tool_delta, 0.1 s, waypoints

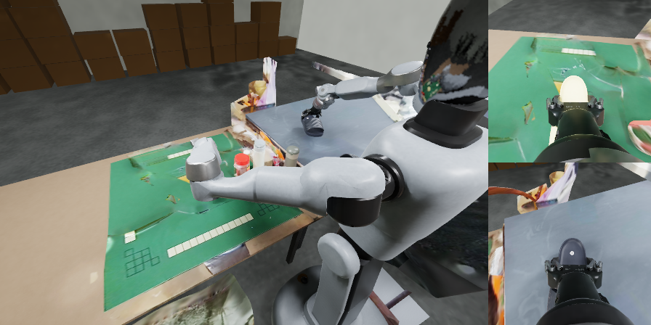R 430 661 1240, -3 83 56, 100 0 5, 85. L -266 774 852, -33 83 44, 80 0 60, 81. Camera 850, 0 64 77, 100 0 0

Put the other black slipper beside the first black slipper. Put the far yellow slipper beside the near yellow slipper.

R480499488510499486459 L475519473487500518460
